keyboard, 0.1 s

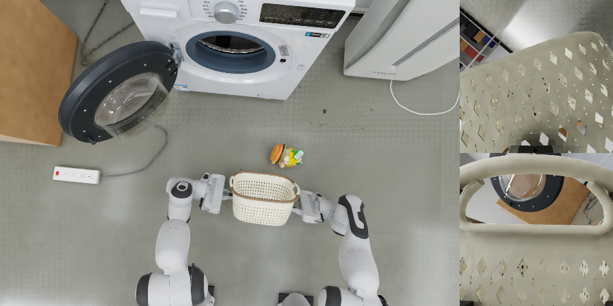R 289 1265 -99, -98 -2 19, 9 85 52, 78. L 4 1264 -65, 98 3 -18, 12 65 75, 0. Camera 1452, 0 99 10, 100 0 0

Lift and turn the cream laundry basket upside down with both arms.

R> d12 s3 k4 j1 L> d12 s1 k4 j1
